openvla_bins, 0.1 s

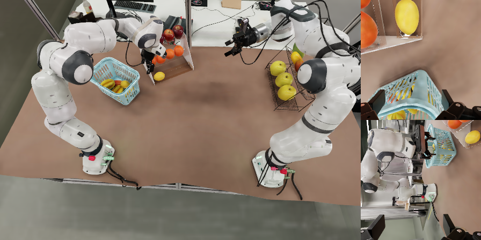R 252 -392 978, -90 43 7, 20 28 94, 89. L -234 -344 1166, -32 46 83, 44 85 -30, 89. Camera 1112, 1 -44 -90

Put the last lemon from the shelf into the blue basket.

128 128 128 128 128 128 255 134 127 131 127 130 135 254
